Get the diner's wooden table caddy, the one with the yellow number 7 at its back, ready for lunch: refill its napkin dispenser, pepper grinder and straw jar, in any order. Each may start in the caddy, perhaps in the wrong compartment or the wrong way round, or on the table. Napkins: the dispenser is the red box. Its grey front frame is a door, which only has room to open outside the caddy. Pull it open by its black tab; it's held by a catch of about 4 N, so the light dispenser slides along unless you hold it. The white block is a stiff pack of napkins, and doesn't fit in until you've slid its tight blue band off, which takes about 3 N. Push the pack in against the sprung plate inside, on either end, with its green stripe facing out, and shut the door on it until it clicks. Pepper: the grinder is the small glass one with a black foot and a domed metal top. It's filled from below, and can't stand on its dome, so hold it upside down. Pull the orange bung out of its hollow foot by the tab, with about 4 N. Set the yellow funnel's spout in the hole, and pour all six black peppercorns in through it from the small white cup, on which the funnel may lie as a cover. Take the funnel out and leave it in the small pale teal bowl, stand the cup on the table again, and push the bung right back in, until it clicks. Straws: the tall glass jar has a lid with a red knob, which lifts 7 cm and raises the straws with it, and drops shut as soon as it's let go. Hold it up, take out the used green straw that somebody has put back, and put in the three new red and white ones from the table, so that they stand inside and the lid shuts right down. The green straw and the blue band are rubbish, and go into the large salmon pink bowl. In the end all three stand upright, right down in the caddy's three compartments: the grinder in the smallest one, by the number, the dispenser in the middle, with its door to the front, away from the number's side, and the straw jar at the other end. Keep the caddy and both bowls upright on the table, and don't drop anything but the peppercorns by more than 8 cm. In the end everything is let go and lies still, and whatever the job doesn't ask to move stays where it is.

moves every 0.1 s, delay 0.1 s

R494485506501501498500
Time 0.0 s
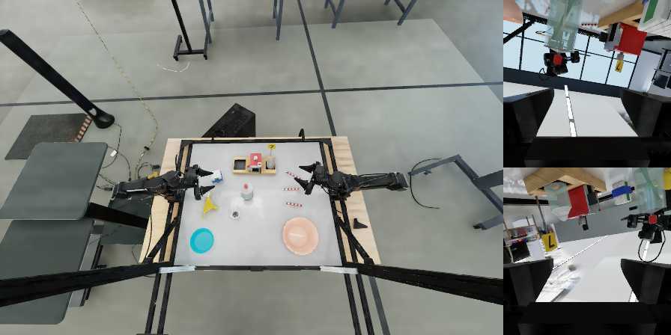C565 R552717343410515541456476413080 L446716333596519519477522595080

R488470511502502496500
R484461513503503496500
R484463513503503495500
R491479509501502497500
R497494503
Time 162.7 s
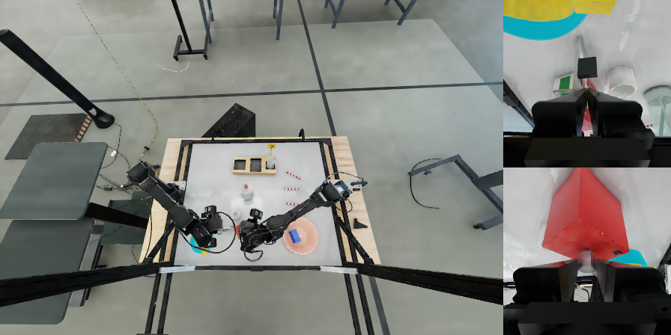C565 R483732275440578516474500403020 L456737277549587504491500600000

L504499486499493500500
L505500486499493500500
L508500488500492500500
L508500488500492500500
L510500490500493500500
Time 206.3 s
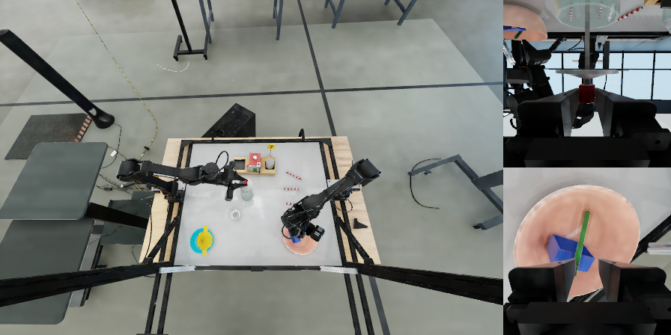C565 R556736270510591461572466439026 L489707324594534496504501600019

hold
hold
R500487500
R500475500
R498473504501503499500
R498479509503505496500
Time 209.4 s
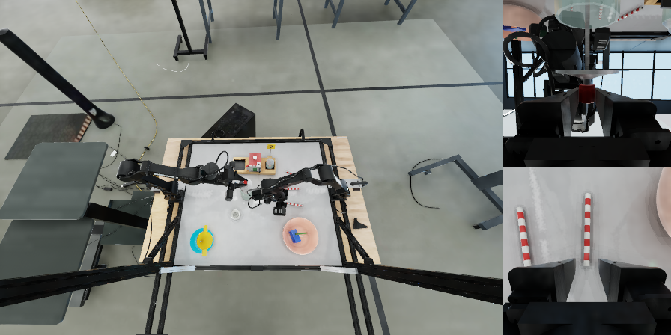C565 R542752312546588492484500401026 L489707324594534496504501600019

R507511499
R507513498
R505511498
R503507499
R502504500
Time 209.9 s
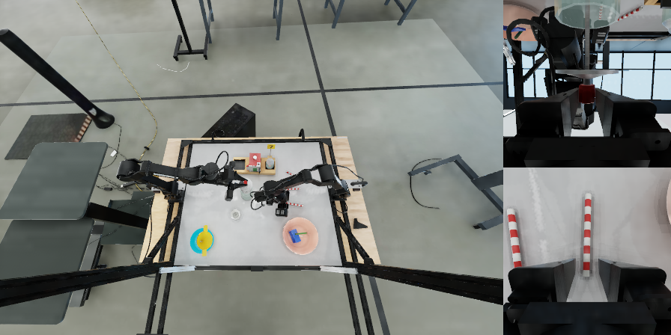C565 R545757311546588492484500401026 L489707324594534496504501600019

R502502500500500499473
R501501500500500499473
R500501500500500500486
R499500500500500500494
R500500500500500500494
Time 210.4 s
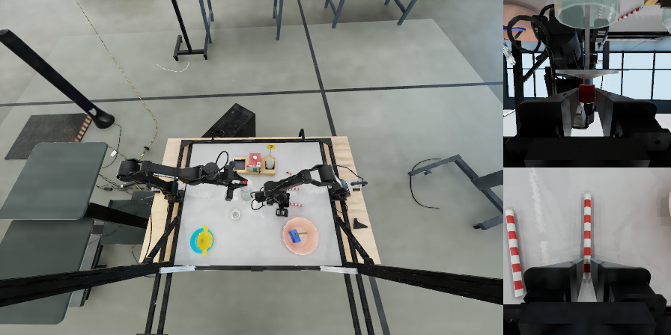C565 R546758311547588492484500401006 L489707324594534496504501600019

R499500500500500500494
R500490500
R500480500
R500468500
R500460500
R500473500
R500491500
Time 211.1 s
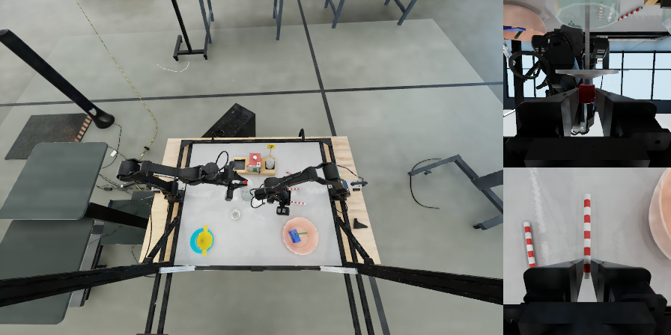C565 R546745311547588492484500401007 L489707324594534496504501600019

hold
hold
hold
R498501501501499502493
R489503503503495507493
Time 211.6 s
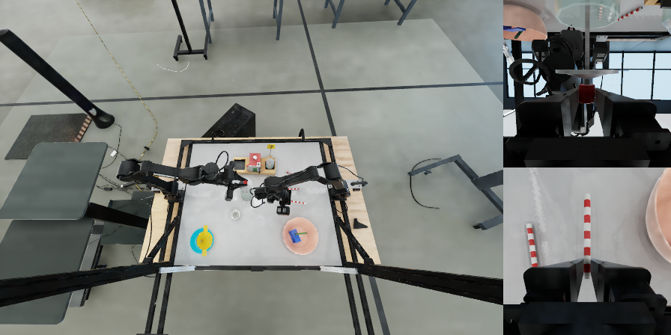C565 R546744311547588492484500401007 L489707324594534496504501600019

R477505505507490514493
R464504506510486521493
R452499506513484527493
R442491504515483532493
R436480501517484535493
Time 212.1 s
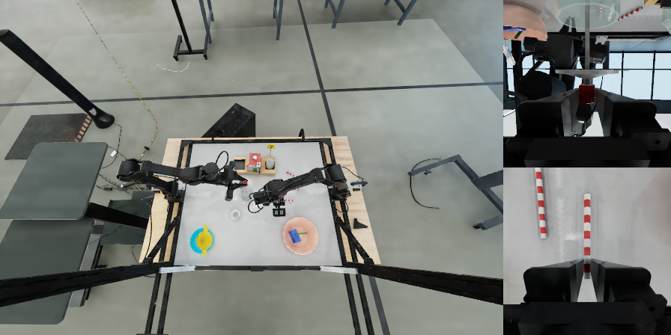C565 R530745313516598513503513401007 L489707324594534496504501600019

R434467497518486537493
R437455493519489538493
R443444490517493538493
R453438488515496537493
R465436489512499534493
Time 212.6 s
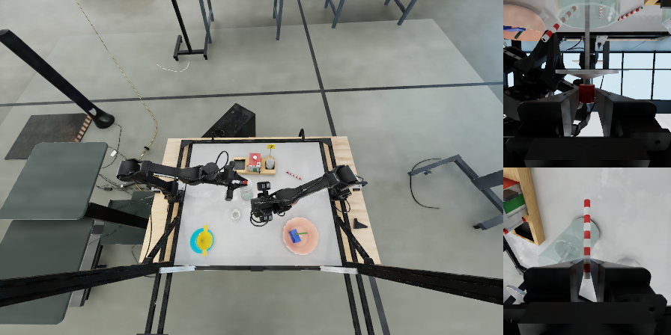C565 R499726310451579538503545411007 L489707324594534496504501600019

R477440490510502529493
R487448491507503523493
R493460494504503517493
R497475496502502510493
R499489498501501505493
